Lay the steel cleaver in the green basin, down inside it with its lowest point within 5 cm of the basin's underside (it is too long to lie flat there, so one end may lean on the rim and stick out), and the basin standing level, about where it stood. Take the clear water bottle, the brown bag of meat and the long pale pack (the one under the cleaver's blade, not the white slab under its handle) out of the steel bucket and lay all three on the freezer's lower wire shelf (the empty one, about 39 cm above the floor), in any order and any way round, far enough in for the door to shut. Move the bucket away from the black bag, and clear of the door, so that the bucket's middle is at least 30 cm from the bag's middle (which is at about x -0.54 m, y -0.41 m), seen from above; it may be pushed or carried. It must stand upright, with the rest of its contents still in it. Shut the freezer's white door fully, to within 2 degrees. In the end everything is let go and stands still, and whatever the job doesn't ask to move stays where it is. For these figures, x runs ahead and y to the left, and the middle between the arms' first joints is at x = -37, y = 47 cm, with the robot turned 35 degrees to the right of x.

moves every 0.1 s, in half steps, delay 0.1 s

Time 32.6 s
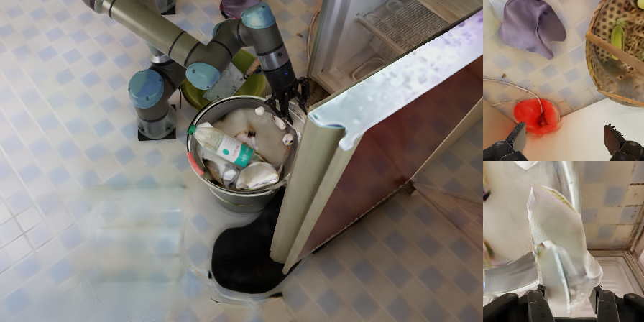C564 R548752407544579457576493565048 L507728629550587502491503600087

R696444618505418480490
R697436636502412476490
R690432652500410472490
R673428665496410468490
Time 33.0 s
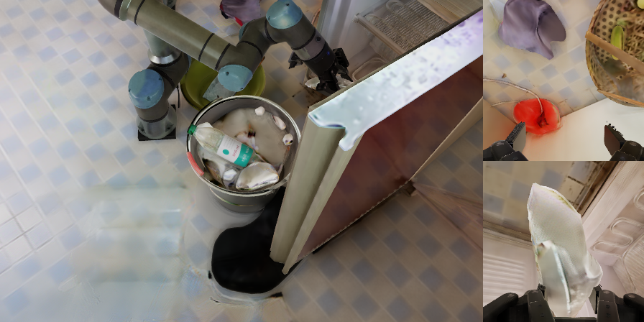C564 R582742429568572489533483593048 L507728629550587502491503600087

R652426669494414466490
R628430670495418464490
R607434664495422464490
R581442650495430464490
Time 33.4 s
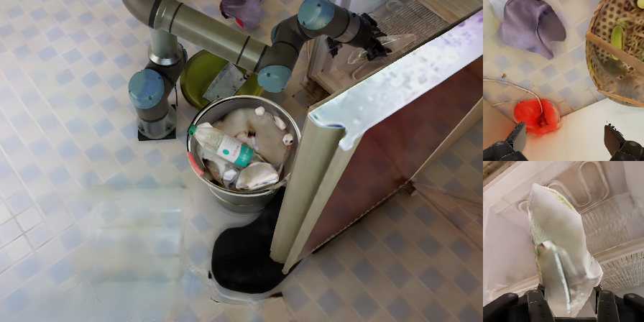C564 R611728463578554532471486595048 L507728629550587502491503600087

R561450633494440466490
R540460607496452470490
R526470582498462478490
R515482549499476486490
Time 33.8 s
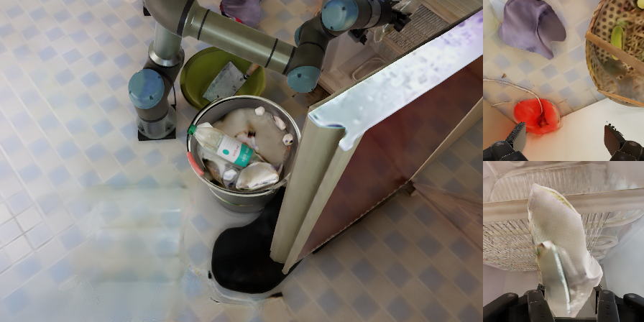C564 R620720483572541556440497580048 L507728629550587502491503600087

R506492523498490494490
R502498506
hold
hold
